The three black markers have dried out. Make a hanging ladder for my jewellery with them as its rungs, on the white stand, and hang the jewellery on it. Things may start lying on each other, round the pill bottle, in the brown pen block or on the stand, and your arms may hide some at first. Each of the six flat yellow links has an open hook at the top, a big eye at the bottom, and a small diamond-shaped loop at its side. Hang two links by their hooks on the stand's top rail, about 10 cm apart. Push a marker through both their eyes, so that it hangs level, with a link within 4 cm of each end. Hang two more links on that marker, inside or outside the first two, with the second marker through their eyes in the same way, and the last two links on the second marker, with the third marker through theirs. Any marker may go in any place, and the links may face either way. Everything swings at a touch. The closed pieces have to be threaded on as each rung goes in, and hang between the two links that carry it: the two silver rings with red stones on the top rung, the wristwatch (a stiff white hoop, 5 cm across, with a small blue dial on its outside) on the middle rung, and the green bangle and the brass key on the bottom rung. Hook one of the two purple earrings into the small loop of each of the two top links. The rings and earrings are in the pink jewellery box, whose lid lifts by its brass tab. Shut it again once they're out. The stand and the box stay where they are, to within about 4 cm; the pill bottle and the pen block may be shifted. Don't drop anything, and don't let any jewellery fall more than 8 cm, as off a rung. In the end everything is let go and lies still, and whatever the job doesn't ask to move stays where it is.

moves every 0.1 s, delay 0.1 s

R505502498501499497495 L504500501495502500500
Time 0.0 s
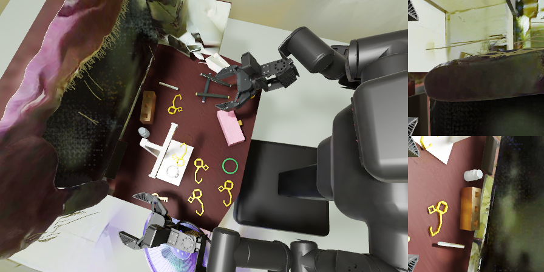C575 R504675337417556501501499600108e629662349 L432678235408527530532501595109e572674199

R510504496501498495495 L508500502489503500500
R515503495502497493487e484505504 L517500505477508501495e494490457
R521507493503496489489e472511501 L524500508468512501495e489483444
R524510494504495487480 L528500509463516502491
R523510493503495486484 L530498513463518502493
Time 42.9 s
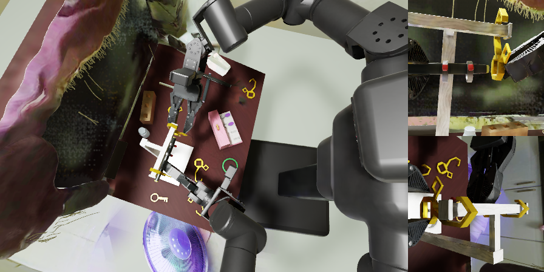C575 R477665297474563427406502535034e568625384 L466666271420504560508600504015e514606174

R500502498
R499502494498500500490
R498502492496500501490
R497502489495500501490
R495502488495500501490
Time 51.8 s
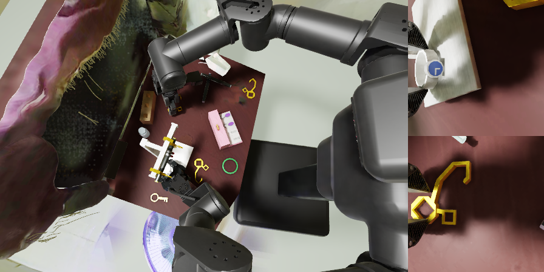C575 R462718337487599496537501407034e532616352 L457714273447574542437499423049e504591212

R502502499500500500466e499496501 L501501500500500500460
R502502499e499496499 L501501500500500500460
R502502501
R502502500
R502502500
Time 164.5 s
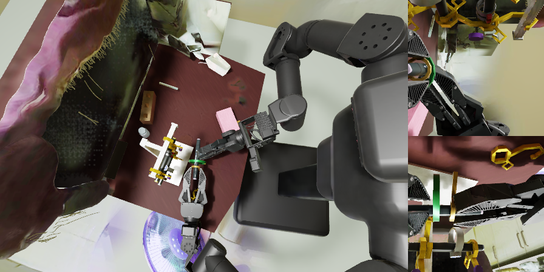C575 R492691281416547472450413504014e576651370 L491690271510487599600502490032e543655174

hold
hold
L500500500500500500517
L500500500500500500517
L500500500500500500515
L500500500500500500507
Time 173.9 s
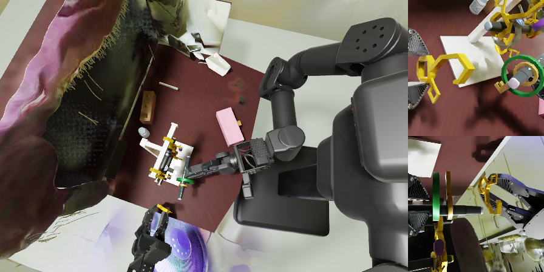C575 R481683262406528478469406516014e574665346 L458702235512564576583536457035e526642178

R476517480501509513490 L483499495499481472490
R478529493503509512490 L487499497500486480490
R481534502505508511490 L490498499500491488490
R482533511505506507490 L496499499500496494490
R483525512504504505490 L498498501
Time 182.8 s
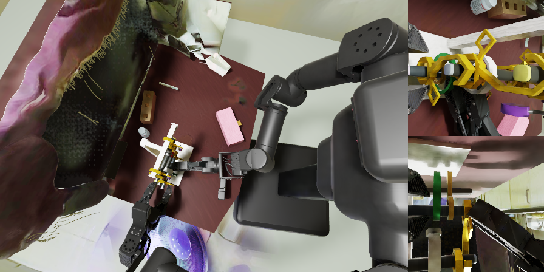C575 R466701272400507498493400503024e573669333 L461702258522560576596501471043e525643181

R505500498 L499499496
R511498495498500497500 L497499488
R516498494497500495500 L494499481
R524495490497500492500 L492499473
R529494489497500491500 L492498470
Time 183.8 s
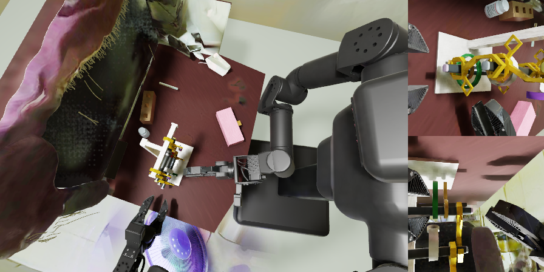C575 R480698267402522498478403509024e574669334 L458702244523561576596501471043e524641180

R501504502
R500502502
hold
hold
hold
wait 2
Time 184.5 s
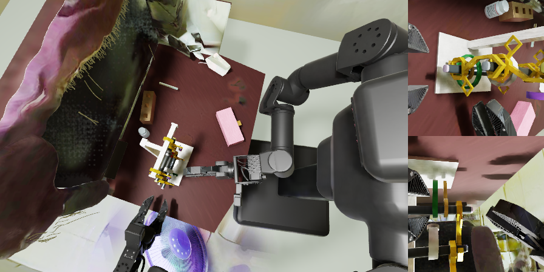C575 R480698267402522498478403509024e575670334 L458701244522560576596501471043e524641180

hold
hold
hold
hold
hold
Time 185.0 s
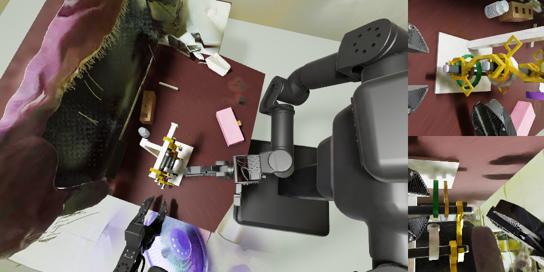C575 R480698267402522498478403509024e575670334 L458701244522560576596501471043e524641180

hold
hold
hold
hold
hold
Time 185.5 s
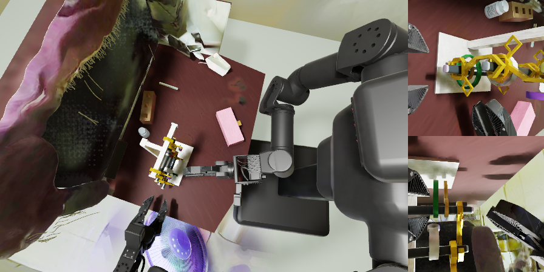C575 R480698267403522498478403509024e575670334 L458701244522560576596501471043e524641180

hold
hold
hold
hold
hold
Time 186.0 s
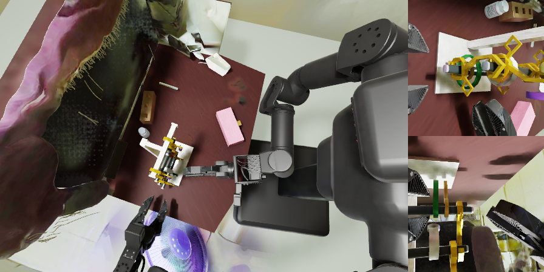C575 R480698267402522498478403509024e575670334 L458701244522560576596501471043e524641180

done
